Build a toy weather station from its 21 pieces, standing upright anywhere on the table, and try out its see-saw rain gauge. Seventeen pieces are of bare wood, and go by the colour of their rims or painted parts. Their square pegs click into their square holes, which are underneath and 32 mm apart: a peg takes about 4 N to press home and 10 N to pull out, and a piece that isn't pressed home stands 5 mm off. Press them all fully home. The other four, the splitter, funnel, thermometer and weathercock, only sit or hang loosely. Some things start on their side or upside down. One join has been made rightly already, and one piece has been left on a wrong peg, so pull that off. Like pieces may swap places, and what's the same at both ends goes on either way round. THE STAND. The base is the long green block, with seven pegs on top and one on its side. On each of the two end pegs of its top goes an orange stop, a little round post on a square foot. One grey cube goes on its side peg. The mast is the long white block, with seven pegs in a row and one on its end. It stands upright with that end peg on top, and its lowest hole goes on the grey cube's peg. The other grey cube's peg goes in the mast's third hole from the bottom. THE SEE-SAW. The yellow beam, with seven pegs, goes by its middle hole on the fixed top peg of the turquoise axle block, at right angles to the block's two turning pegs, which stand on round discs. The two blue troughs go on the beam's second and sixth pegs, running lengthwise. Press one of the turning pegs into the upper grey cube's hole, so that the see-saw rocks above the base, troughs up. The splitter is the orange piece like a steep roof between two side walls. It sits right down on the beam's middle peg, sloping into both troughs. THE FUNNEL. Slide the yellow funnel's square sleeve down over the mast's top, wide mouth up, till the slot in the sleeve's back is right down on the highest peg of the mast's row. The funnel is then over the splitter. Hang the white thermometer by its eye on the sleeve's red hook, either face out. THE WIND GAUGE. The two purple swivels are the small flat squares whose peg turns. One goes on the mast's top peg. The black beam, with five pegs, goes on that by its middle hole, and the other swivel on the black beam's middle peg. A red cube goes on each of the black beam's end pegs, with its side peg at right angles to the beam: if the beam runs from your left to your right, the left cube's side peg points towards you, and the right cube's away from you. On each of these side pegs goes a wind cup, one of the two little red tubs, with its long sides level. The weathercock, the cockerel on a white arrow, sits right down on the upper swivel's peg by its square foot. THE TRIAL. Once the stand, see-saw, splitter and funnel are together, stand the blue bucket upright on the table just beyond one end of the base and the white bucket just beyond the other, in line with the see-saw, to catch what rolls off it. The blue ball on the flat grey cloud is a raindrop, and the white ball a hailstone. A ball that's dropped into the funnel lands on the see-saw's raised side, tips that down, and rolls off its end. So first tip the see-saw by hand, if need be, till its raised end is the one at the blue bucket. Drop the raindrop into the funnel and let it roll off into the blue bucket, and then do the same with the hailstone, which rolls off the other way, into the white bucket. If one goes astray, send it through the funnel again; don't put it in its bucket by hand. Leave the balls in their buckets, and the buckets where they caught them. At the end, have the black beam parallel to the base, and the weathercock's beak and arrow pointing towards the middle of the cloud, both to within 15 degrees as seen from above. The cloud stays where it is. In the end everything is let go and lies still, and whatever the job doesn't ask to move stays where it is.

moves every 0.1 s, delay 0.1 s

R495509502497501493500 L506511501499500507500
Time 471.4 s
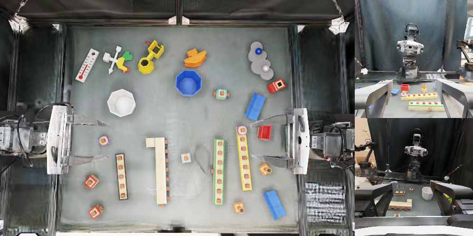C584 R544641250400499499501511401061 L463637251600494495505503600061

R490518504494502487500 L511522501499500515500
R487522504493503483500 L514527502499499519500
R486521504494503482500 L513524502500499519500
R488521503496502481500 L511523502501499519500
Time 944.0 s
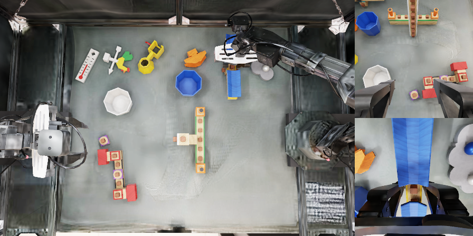C584 R550708316499600500400499500031 L446652252558581499502500600055

R501501498
R500501498
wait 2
R498490502501500501490
R495479505502500503490
R496472505502500503490
R494464506504499503490
R496477505503499502490
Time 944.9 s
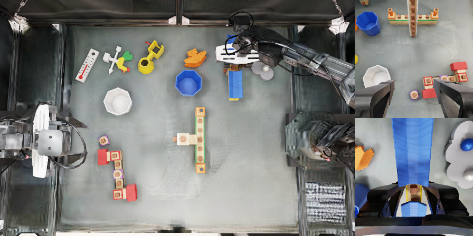C584 R550705315500600499400500501031 L446652252558581499502500600055

R499494502501499501490
R498503503
R498506503
R497504503
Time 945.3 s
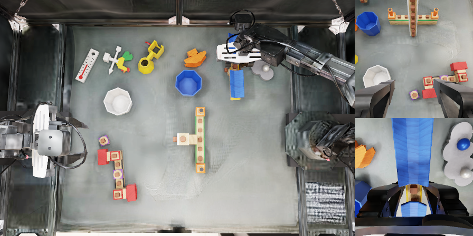C584 R551704315500600498400500500031 L446652252558581499502500600055

R497500503
R497498503
R497497503
R497497503
R497497503
R497497503
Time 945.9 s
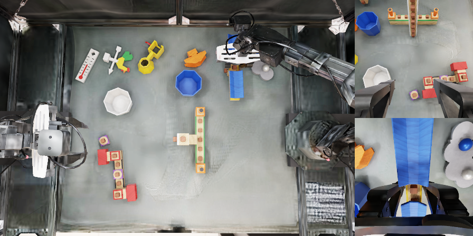C584 R551705315500600499400500500031 L446652252558581499502500600055

R498498502
R498498501
R498498501
R499498501
R499498501
R499498501
R499498501
R499498501
R499498501
R499498501
R499498501
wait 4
R500503501501500500490
R500505502
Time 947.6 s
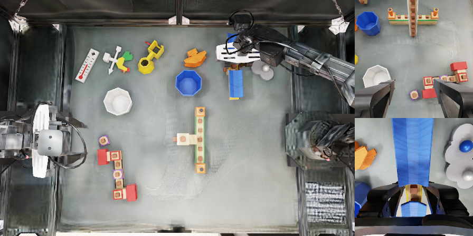C584 R550704315499600500400499500031 L446652252558581499502500600055

R500508502502501501490
R502511500
R503513498
R505514496
